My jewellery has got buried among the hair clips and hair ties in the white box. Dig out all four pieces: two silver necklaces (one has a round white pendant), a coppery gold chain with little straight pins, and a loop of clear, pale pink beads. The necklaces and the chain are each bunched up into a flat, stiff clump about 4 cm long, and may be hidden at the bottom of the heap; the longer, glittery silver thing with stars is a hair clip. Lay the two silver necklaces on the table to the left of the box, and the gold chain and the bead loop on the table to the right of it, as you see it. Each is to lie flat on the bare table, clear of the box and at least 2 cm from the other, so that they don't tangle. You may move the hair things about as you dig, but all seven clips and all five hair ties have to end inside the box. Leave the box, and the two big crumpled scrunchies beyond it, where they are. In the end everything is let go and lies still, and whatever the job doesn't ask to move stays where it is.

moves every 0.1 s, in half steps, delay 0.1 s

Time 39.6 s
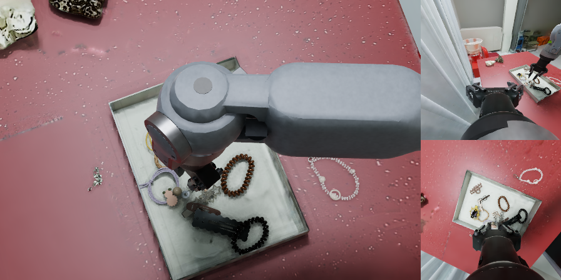C572 R495745313492600499565504425021e591668308 L424703282501558581600502497102e459653138

R508508499
R504504498
hold
hold
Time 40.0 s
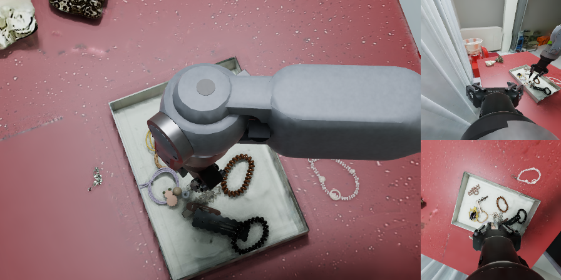C572 R496746313493600499564504423021e592668308 L424703282501558581600502497102e459653138

R502504500
R502504500
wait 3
R502522502
R502542502498504498500
R502538498
R498522498
R498516498
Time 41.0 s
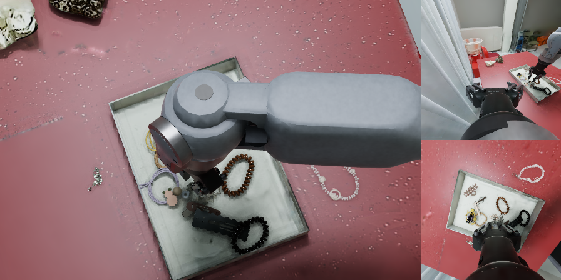C572 R496752313494600498562502422021e591670306 L424703282501558581600502497102e459653138

R498516498
R498510496500498500494
R498504498500498500494
R498502498500500500489
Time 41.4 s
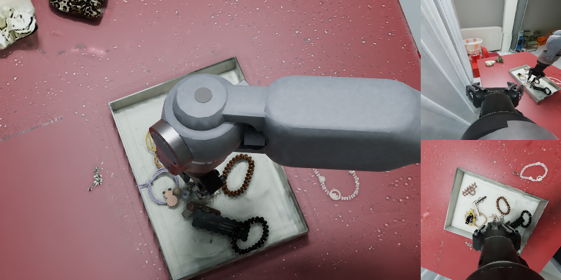C572 R496754313494600498563502422018e591671305 L424703282501558581600502497102e459653138

R498502498500500500490
R498500500500500500492
R498500500500500502494
R498500500500500502495e501506494
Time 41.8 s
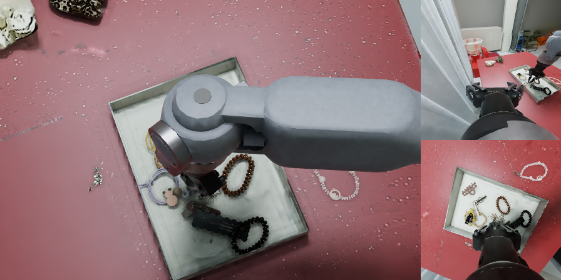C572 R496755313494600498563502422009e591672305 L424703282501558581600502497102e459653138

R500500498500500500495
R500488498500500500504
R500476500
R498440502
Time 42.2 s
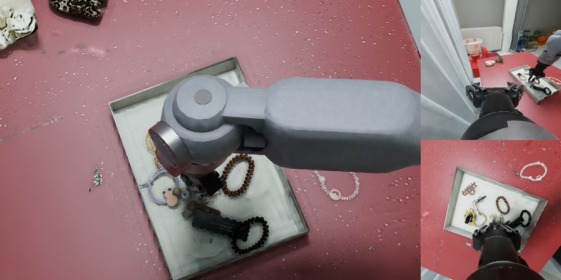C572 R496754313494600498563502422009e591671305 L424703282501558581600502497102e459653138

R498412502
R492438505
R492478505
hold
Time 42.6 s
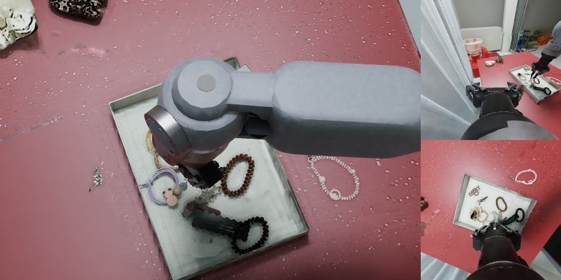C572 R496742313493600498563503422009e591668307 L424703282501558581600502497102e459653138

hold
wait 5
R476500486500482500500
R453500473502466500500
R440500466504462500500
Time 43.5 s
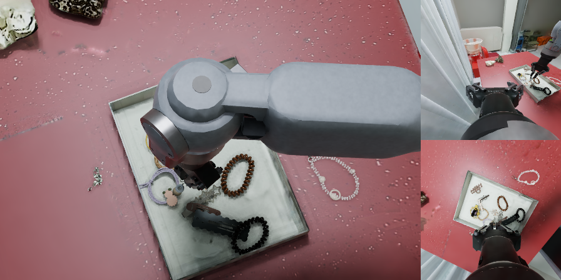C572 R493742311493600498569503428009e589668308 L424703282501558581600502497102e459653138

R442500468504462500500e442476522
R442500468502462500500e442472522
R445500474504462500500
R445502472504462502500
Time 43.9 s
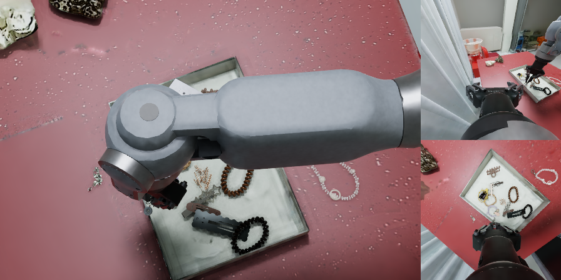C572 R481742304493600498587505451009e577665311 L424703282501558581600502497102e459653138

R444502470502462502500
R451514473502462500500e444480506
R457526478504462500500e448480504
R473544489506462499500
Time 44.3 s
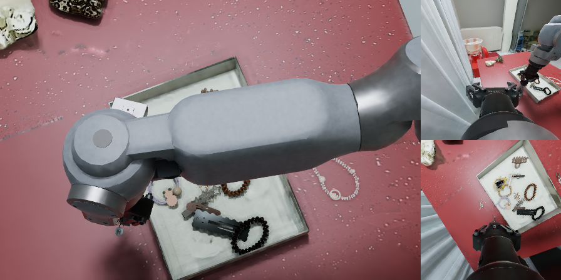C572 R470743298493600497597507478009e566663312 L424703282501558581600502497102e459653138

R481558492504462500500
R494546497502480498500
R500528500
R498518498
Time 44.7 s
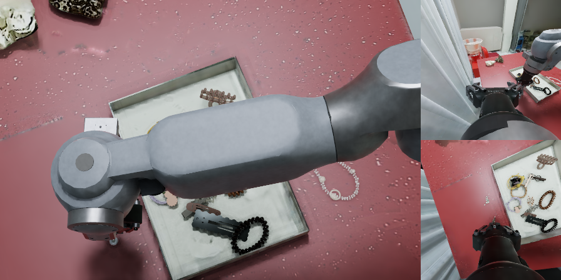C572 R467752296493600499600507498009e561664310 L424703282501558581600502497102e459653138

R498518496
R498512496498500500514
R498504498498500500512e498504496
R500500500500500500509
